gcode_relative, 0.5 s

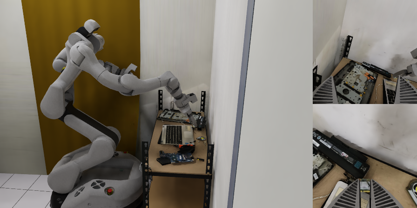R 660 37 54, 43 25 -87, 45 -89 -4, 19. L 348 263 236, 93 -1 -38, 12 -94 32, 118. Camera 603 -1764 845, -10 93 -34, 99 11 0

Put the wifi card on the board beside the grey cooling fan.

T1 G91 G1 X28.2 Y-51.0 Z-13.1 A0.0 B0.0 C0.0 S11.6
